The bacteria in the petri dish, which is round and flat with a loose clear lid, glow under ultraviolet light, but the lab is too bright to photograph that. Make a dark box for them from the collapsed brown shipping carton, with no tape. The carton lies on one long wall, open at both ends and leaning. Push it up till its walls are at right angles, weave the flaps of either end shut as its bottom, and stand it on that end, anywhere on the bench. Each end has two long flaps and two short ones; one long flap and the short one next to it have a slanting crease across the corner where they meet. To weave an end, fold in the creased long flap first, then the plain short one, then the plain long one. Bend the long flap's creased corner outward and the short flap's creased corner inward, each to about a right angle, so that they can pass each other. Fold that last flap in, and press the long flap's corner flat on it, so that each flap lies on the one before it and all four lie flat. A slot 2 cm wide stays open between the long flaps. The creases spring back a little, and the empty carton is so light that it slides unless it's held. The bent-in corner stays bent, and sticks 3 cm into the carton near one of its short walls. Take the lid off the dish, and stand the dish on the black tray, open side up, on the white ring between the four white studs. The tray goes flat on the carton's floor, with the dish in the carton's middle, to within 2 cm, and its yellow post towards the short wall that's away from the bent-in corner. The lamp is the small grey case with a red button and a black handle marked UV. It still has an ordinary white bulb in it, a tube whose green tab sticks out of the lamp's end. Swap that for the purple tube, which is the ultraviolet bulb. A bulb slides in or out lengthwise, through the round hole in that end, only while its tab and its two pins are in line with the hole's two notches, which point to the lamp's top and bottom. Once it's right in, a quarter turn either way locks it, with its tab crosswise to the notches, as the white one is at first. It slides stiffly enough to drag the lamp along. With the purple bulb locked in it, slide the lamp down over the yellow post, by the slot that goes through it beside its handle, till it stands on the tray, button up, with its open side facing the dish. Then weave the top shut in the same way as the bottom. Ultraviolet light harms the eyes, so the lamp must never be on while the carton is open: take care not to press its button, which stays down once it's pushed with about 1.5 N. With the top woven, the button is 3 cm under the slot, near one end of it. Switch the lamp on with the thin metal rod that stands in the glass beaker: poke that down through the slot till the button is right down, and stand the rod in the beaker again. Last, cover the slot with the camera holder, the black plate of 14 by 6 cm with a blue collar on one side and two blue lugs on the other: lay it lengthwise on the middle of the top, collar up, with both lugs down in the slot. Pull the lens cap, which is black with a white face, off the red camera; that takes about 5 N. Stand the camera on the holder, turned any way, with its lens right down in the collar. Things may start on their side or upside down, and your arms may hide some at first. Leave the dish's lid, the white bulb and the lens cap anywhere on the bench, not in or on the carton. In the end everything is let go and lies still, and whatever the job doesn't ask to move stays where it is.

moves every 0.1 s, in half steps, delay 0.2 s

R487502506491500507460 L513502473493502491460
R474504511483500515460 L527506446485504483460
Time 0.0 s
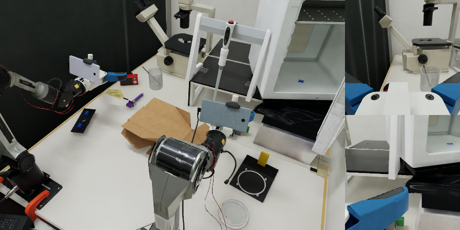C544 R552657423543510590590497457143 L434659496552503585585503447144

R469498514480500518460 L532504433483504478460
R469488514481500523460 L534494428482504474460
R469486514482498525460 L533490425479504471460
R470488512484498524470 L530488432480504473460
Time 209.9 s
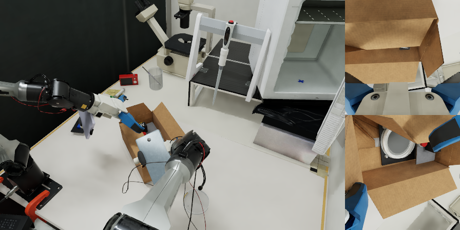C544 R499673387482582554461444573002 L465664424561572534457494590000

L483456560500504500500
L487470561499506502500
L490490558497508503500
L494502555494508504500
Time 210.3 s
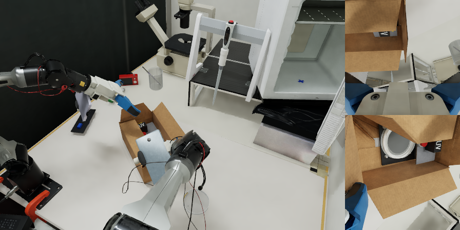C544 R499673387482582554461444573002 L462657435560572533457494590000

L497514548494510504500
L499524542493512506500
L505536532493514508500
L508542524491514507500
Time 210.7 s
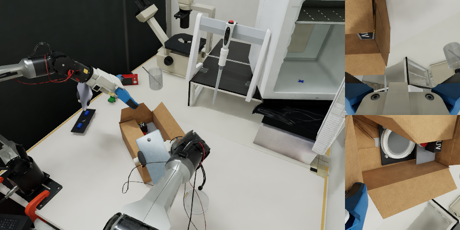C544 R499673387482582554461444573002 L460660446558576529460496592000

L512544513491514507500
L513540505490514509500
L520518482494512504500
L525500463496508500500
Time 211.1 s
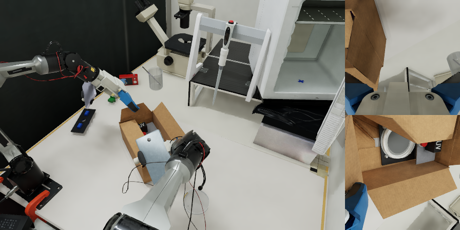C544 R499673387482582554461444573002 L460670451555581521466499594000

L535484438
L543480422496502500500
L532480439
L525480452
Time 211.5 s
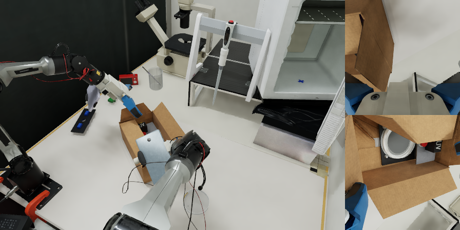C544 R499673387482582554461444573002 L464674445553583515471501596000

L522482453500500500500
L523492451500502500500
L523502451497502501500
L522518453
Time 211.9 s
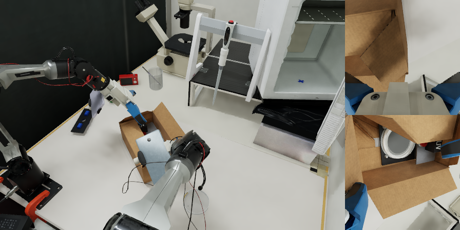C544 R499673387482582554461444573002 L468674437551585515470501595000

L519534456497502503500
L513528471
L507516481
L512476492
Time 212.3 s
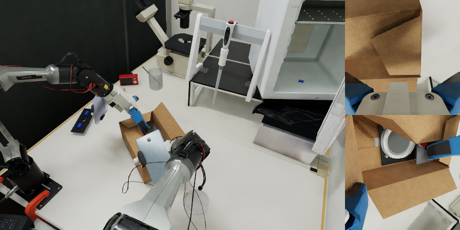C544 R499673387482582554461444573002 L471677431550585514470502595000

L521444495
L528420500
L531406503
L542412503
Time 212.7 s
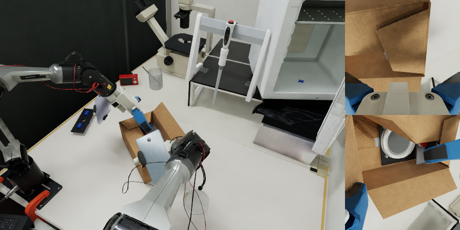C544 R499673387482582554461444573002 L474675431549586513470503595000

L552422499
L560440495
L561454491
L560468489498500499500
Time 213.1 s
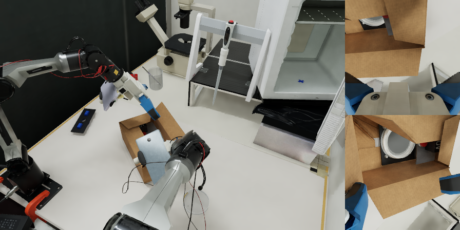C544 R499673387482582554461444573002 L482662433550586513470503596000

L560476489
L559484486
L557488486500498500500
L553498484
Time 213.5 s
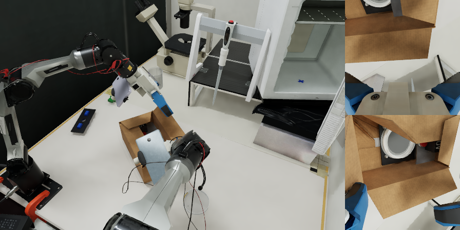C544 R499673387482582554461444573002 L493660432549586512470503595000

L550504483500496500500
L542516480499496502500
L538522480
L524510483
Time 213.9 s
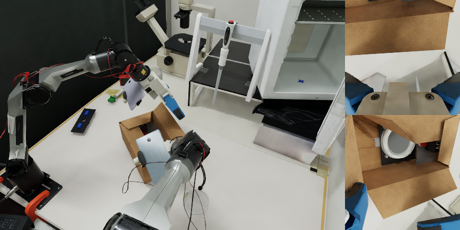C544 R499673387482582554461444573002 L503663431548587513469503595000

L518508486498498499500
L520504488
L520502486501496496500
L520498488
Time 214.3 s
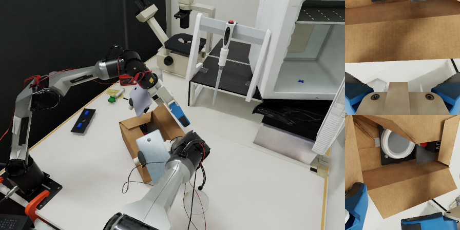C544 R499673387482582554461444573002 L506670428545589512467504594000

L516498487
L513498490
L513498490500498496500
L513496490
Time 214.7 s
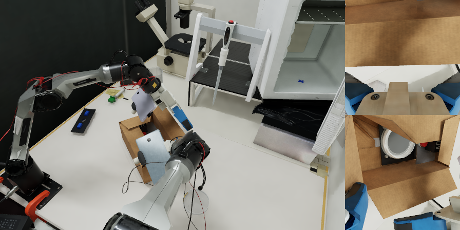C544 R499673387482582554461444573002 L508673427544589513465504594000

L513496490
L513496490501500498500
L510490491
L508484495
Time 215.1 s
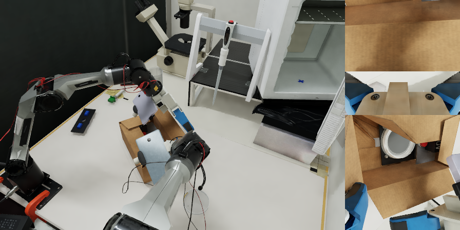C544 R499673387482582554461444573002 L509676426544589513464504593000

L506478496
L504476495
L504476495
L504476495
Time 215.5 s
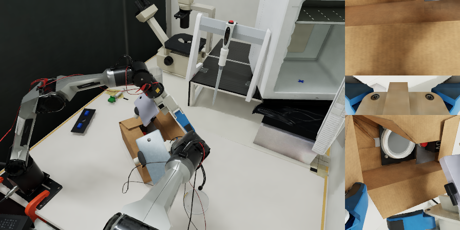C544 R499673387482582554461444573002 L510677426543589513464504593000

L504478495
L500486496
L498490499
L498492499
L497494501
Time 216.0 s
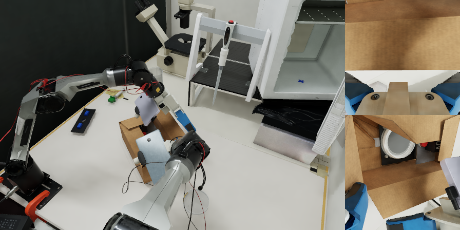C544 R499673387482582554461444573002 L510675425544589513465504593000

L500494500
L500496500
hold
hold
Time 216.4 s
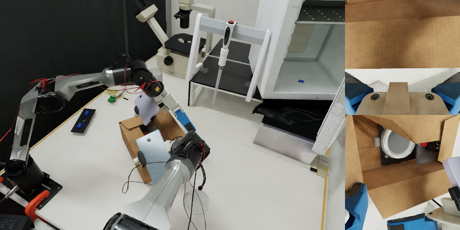C544 R499673387482582554461444573002 L510675425545589513465504593000

hold
L488498493
L475494488
L455484478
L444474472503502497500
L447474471
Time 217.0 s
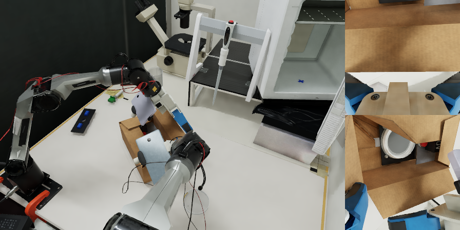C544 R499673387482582554461444573002 L507674424544589513464504593000

L447490471503502497500
L447508471503502497500
L444522472505502498500
L442528473
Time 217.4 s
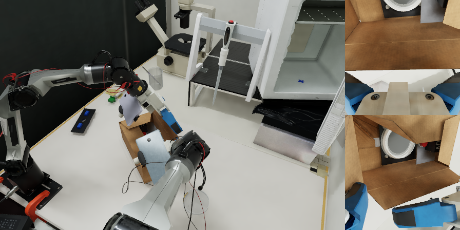C544 R499673387482582554461444573002 L497669419546588514465503594000

L449534476504504500500
L457538479
L466548483504504500500
L468560483504504500500
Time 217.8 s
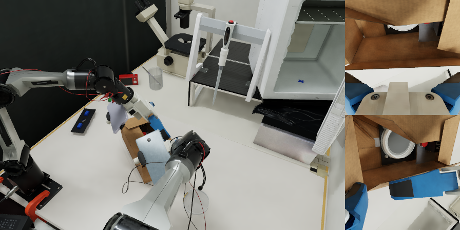C544 R499673387482582554461444573002 L488671415548586516466501594000

L476552489
L486536492
L491498484
L491468473
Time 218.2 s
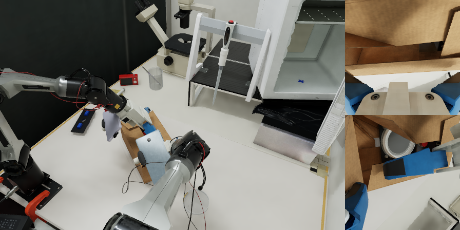C544 R499673387482582554461444573002 L484676414550585518468499595000

L490444464
L495426464
L491432451501500498500
L485444439
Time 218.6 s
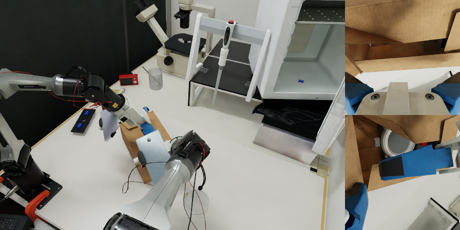C544 R499673387482582554461444573002 L483670409549586517469499595000

L480464430503502499500
L479478427
L477490427503502497500
L475502426504502495500
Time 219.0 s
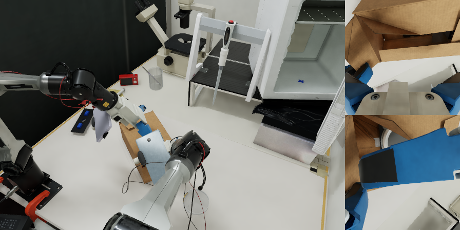C544 R499673387482582554461444573002 L481660398551584517470499595000

L474510428507502494500
L479512427508504490500
L485510428509506487500
L489510427511508483500
